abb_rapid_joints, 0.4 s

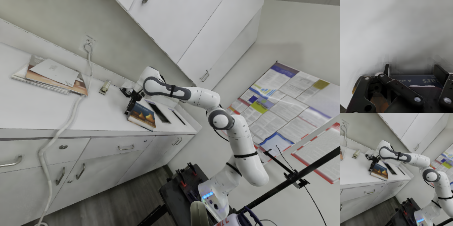R joints 28 58 -3 -58 1 114 148, 702 338 5, 0 -2 -100, 83 -55 1, 88. Camera 156 789 374, 49 -83 -26, -59 -54 61
MoveAbsJ [27.5,57.7,-2.5,-57.7,0.7,114.1,148.2], vmax, fine, tool0;
g_MoveTo 87.6;

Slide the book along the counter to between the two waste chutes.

MoveAbsJ [26.4,44.0,-3.2,-81.5,1.9,124.9,136.0], vmax, fine, tool0;
g_MoveTo 87.8;
